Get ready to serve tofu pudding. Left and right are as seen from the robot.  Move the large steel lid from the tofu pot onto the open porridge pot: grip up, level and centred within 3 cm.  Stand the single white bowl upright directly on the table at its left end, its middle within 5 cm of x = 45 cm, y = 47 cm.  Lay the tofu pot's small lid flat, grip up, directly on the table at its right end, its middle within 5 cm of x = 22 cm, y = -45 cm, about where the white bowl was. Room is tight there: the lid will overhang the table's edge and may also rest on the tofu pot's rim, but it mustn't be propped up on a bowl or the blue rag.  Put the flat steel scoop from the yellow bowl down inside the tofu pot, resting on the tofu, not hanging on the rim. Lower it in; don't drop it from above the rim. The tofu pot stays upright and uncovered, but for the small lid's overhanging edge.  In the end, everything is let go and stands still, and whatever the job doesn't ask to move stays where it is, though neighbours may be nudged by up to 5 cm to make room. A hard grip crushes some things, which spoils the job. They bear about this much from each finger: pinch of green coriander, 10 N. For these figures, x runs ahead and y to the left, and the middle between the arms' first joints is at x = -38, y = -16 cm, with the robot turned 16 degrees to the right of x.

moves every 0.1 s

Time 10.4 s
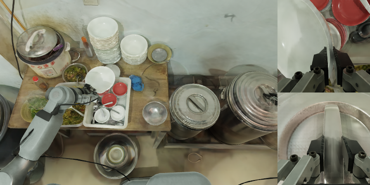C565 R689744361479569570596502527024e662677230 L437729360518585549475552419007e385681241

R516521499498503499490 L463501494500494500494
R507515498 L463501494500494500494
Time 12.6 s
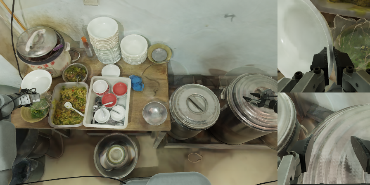C565 R657742358466569564589501546054e662682221 L355730355492585552517552416007e383678227

R466511493499494499500 L463501505500494500494e501512517
R466511493499494499500 L462501505500494500494e502514519
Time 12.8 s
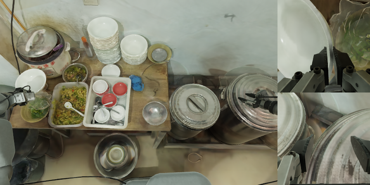C565 R650743357464569563587501550054e662682221 L347729356490585551520552417007e384680231

R465511493499494499500 L464503506501494499494
R466511492498494500500 L463502506500494499494
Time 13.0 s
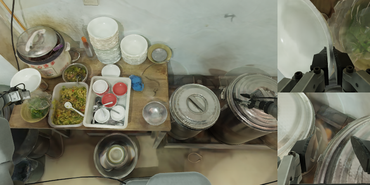C565 R644744356461569561585500553054e662682221 L340730357488585551523552418007e384682235

R465510492498494500500 L463501506500494499494
R466510493499494499500 L463502508501493499494
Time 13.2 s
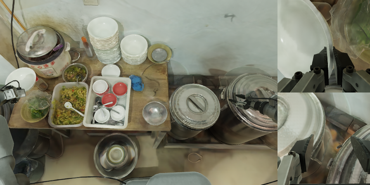C565 R637745355459569560582501557054e662682221 L333730359486585550526552419007e385683241

R464510493499493499500 L462504506500493500494
R465510493498493499500 L465505507500494500494
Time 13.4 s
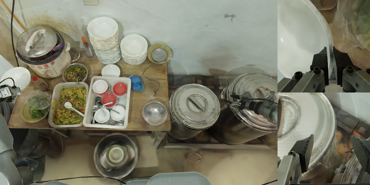C565 R630745355456569558580501560054e662682221 L325731361484585550529552420007e387684247

R465510494499494499500 L470514506501494499494
R464510493499494500500 L473524504501495499494
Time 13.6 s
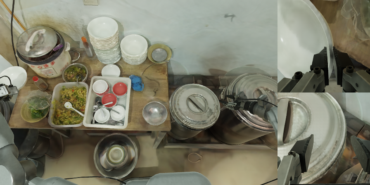C565 R623746354453569556577500564054e662681223 L320734363482585550532553422007e389684253

R465511492498494500500 L475528502499496499494
R466510493499494499500 L485531501499497499494
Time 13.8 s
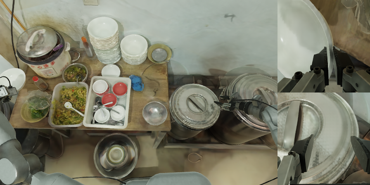C565 R617747354452569554575501566054e662680224 L316738363482585549533553422007e390684257

R466510493499493499500 L494535500
R468510492498494499500 L497537498
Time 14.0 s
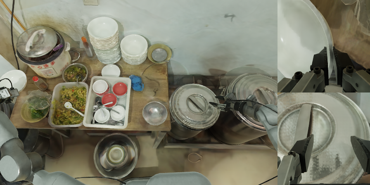C565 R609748353449569552571501570054e662678226 L314746364482585550535553423007e392686259

R481508494499496499500 L499525499
R484508494499497499500 L500520499
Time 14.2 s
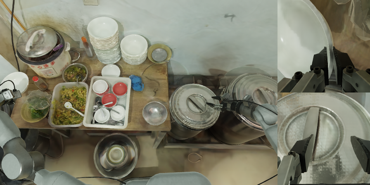C565 R605748353447569550569500572054e662678228 L314750364482585549535553423007e392687260

R485509495498497499500 L499519499
R483508495498497499500 L500520499
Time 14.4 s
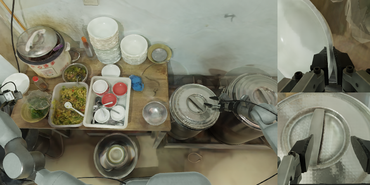C565 R602749352447569549568501573054e662677229 L314753363482585549535553423007e393688261

R488507496499498499500 L501516500
R490507496 L501514499
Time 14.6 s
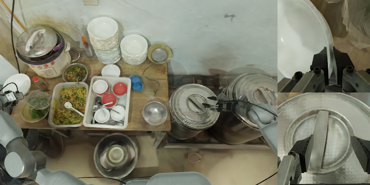C565 R599749352446569548567501574054e662676230 L314755364482585549535553423007e393689261

R492507496499498500500 L500512499
R493507496 L500510500
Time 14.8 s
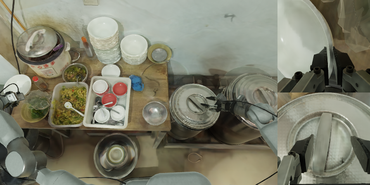C565 R597749352445569548566501575054e662676231 L314758364482585549535553423007e393690262

R494507496 L500509500
R494507497499499499500 L500510499
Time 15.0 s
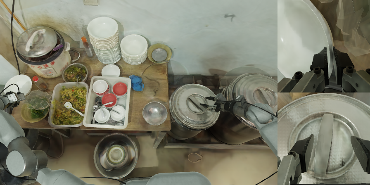C565 R596749352445568547566501575054e662675232 L314759364482585550535553423007e394690262

R494507496 L500510499
R497506497 L500507499
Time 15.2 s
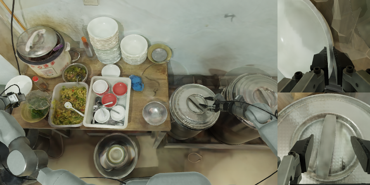C565 R595750352444569547565501576054e662675232 L314761364482585549535553423007e394691263

R499506497 L500503500
R500506498
